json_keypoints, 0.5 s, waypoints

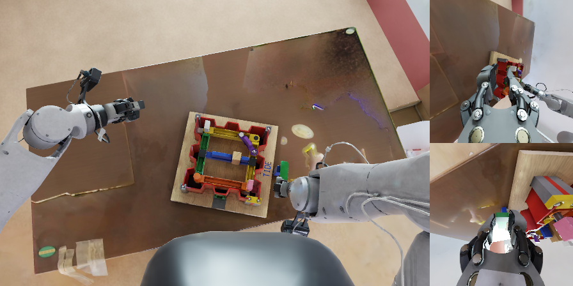R 330 -182 81, 20 9 -98, 8 99 10, 27. L 519 238 209, 50 -60 -62, 9 -68 73, 18. Camera 190 16 1005, 28 1 -96, 4 -100 0
{"right": {"points": [306.1, -191.9, 197.9, 328.4, -205.0, 78.4, 332.1, -158.0, 83.3]}, "left": {"points": [458.8, 311.0, 283.2, 520.6, 225.7, 222.7, 517.3, 251.2, 195.2]}}

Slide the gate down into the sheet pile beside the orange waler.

{"right": {"points": [369.9, -117.8, 303.7, 389.9, -58.6, 200.7, 384.7, -42.3, 211.0]}, "left": {"points": [472.4, 197.2, 379.6, 472.9, 95.2, 313.8, 466.6, 119.7, 286.3]}}
